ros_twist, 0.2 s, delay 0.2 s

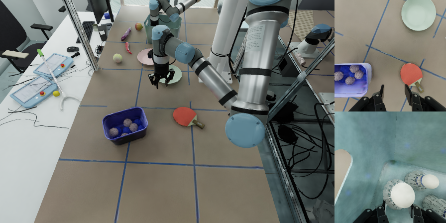R 512 -451 67, 2 -23 -97, -100 -7 0, 51. L 407 457 297, 0 0 -100, -93 -38 0, 52. Camera 369 1119 988, 0 -58 -82, -100 -2 1

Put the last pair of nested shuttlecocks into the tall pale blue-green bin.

right_twist: {linear: {x: -0.001, y: -0.002, z: -0.046}, angular: {x: 0.00, y: 0.00, z: 0.00}}
right_gripper: {position: 0.011}
left_twist: {linear: {x: 0.000, y: 0.000, z: 0.000}, angular: {x: 0.00, y: 0.00, z: 0.00}}
left_gripper: {position: 0.052}
